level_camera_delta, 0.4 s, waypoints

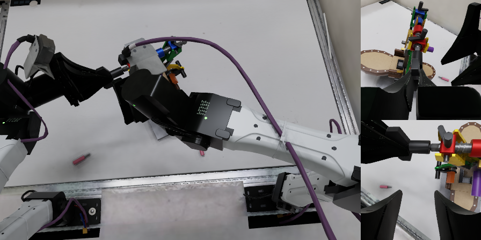R -117 558 253, -59 50 63, 80 23 56, 50. L -180 547 299, 89 0 46, 44 -32 -84, 9. Camera 804, -1 94 33, 100 1 0

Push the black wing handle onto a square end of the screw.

R500500500500500500501 L509500504507499503491
